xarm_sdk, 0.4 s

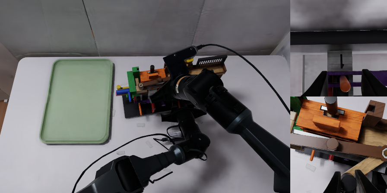R 371 -65 256, 45 20 -87, 40 -92 0, 13. L 406 -119 49, 86 13 -50, -15 99 0, 33. Camera 67 12 864, 41 -1 -91, -1 -100 0
right.set_servo_cartesian([370.9, -64.6, 255.8, 179.8, -29.5, 23.7])
right.set_gripper_position(113)
left.set_servo_cartesian([406.1, -119.4, 49.2, 179.9, 60.0, -171.3])
left.set_gripper_position(285)

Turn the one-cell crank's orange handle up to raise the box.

right.set_servo_cartesian([371.0, -64.5, 255.8, 179.9, -29.6, 23.6])
right.set_gripper_position(0)
left.set_servo_cartesian([406.2, -119.8, 49.5, 179.9, 60.0, -171.3])
left.set_gripper_position(176)
